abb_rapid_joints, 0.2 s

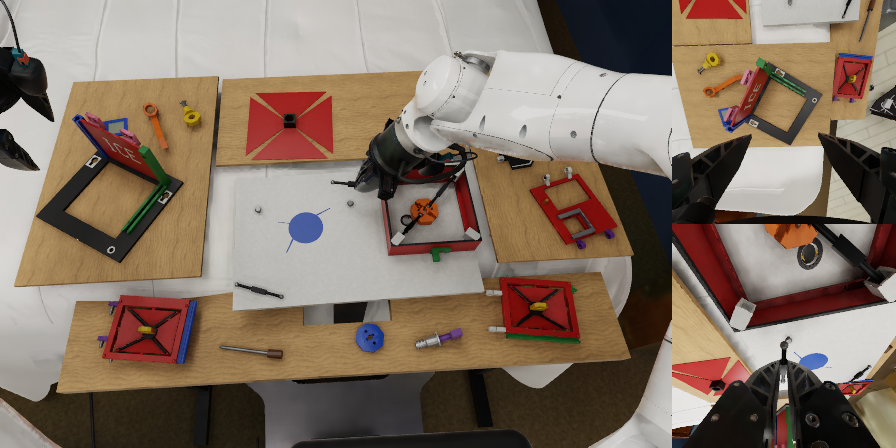R joints 30 -70 -56 -83 -89 -16 -37, 481 -19 105, 7 45 -89, -98 19 1, 7. L joints -45 -56 82 -53 -59 -13 -80, 478 447 249, 0 0 -100, -100 -2 0, 83. Camera 89 34 735, 44 -2 -90, -4 -100 0
T_ROB_R: MoveAbsJ [30.4,-70.0,-55.7,-83.5,-88.8,-16.4,-37.1], vmax, fine, tool0;
T_ROB_R: g_MoveTo 7.2;
T_ROB_L: MoveAbsJ [-44.6,-55.9,82.4,-52.8,-59.4,-13.1,-80.5], vmax, fine, tool0;
T_ROB_L: g_MoveTo 82.6;

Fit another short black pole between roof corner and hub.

T_ROB_R: MoveAbsJ [38.8,-60.2,-59.4,-96.9,-84.1,-22.0,-27.1], vmax, fine, tool0;
T_ROB_R: g_MoveTo 0.0;
